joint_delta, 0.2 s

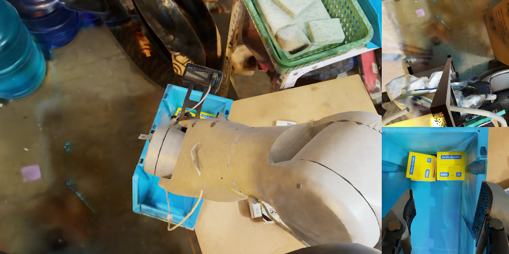R joints 38 -112 -70 -86 146 29 -27, 505 -84 163, 52 -29 -80, -52 -85 -3, 58. L joints 117 15 -147 -106 -14 11 -72, 461 341 474, 54 -14 -83, -29 -96 -3, 121. Camera 186 27 1016, 34 -9 -94, -26 -96 0

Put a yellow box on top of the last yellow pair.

R507573532439445490469499
